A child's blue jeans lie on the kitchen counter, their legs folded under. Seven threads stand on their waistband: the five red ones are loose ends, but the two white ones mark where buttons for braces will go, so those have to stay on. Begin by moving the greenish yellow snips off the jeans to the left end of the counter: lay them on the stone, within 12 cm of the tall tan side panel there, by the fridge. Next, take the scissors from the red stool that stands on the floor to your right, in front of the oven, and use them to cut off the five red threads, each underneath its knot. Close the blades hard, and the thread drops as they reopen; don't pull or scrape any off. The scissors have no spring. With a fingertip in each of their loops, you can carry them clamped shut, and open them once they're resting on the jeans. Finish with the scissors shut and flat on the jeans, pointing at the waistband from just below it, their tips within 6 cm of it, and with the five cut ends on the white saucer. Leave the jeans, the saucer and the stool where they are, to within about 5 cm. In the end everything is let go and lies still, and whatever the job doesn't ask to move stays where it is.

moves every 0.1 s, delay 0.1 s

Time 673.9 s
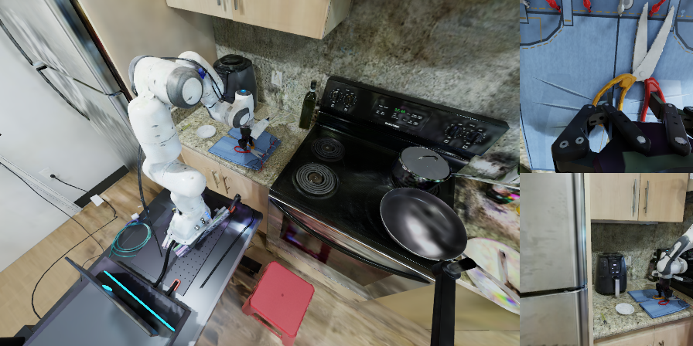C553 R481715462501600500450500413058e435572386

hold
hold
R498501500
R498501500
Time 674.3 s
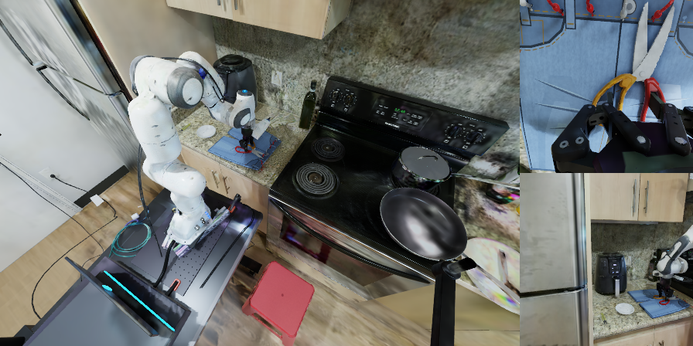C553 R482715462500600500451500413058e435572386

R498501500
hold
hold
R499498501
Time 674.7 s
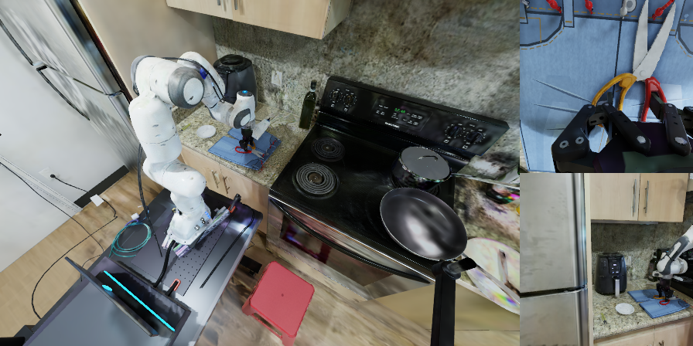C553 R482716462500600500451500413058e436573387

R499497501
R499497500
R499498500
R499498499
R499498499
R498497497
R496496494
R495496492500500500460
R493495489500500500460
R494496489500500500460
